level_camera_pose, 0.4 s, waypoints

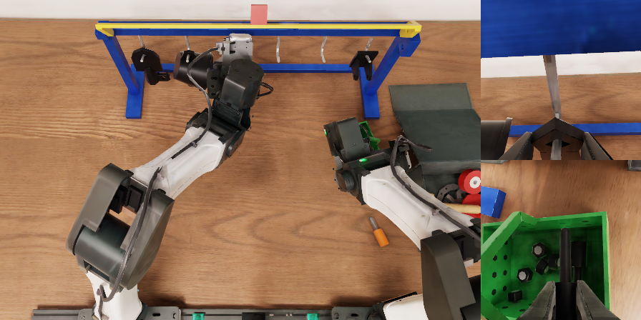R 271 829 292, 39 82 43, 28 34 -90, 15. L -12 711 473, -3 37 93, 100 5 1, 31. Camera 898, 0 94 34, 100 0 0
R568707323539582543528534410015 L497678368497537593600505501031

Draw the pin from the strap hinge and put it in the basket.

R568707323539582543528534410026 L497678368496538593600505502047
